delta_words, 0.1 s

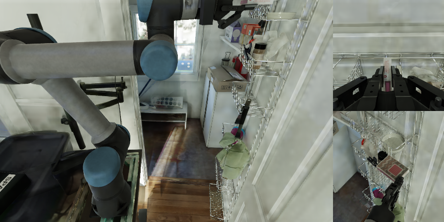R 227 -14 530, 99 -3 14, 3 100 0, 12. Camera 659, 0 54 84, 100 0 0

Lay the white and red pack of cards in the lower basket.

R right 5 down 4 away 8 tipnear 2 close 12
